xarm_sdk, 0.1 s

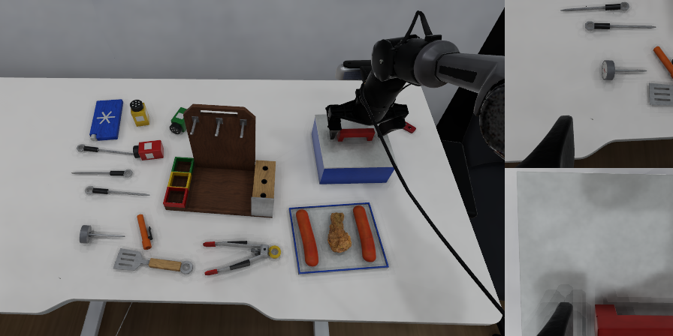R 473 -216 91, 18 1 -98, 6 -100 0, 94. L 84 310 288, 75 0 -67, -1 -100 -1, 100. Camera 9 -10 634, 56 1 -83, 2 -100 0
right.set_servo_cartesian([473.1, -216.0, 91.3, 180.0, -10.4, 3.3])
right.set_gripper_position(798)
left.set_servo_cartesian([84.4, 310.2, 288.4, -179.1, -48.3, -1.1])
left.set_gripper_position(850)

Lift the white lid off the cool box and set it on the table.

right.set_servo_cartesian([471.1, -216.1, 84.2, 180.3, -9.9, 3.0])
right.set_gripper_position(794)
